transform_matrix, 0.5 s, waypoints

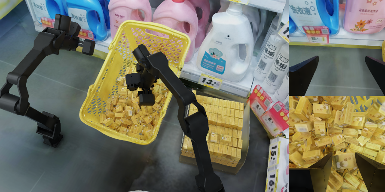R 278 42 176, 11 31 -95, 85 46 25, 38. L 352 357 277, 76 1 -65, 2 -100 0, 86. Camera -406 -253 1064, 58 24 -78, 38 -92 0
right matrix: -0.507 0.855 0.111 0.278 0.835 0.456 0.308 0.042 0.213 0.248 -0.945 0.176; gripper: 0.038
left matrix: 0.647 0.017 0.763 0.352 0.012 -1.000 0.012 0.357 0.763 0.001 -0.647 0.277; gripper: 0.086

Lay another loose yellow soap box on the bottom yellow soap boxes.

right matrix: -0.439 0.888 0.140 0.272 0.867 0.377 0.326 0.036 0.236 0.264 -0.935 0.193; gripper: 0.032
left matrix: 0.646 0.017 0.763 0.352 0.011 -1.000 0.012 0.357 0.763 0.001 -0.646 0.277
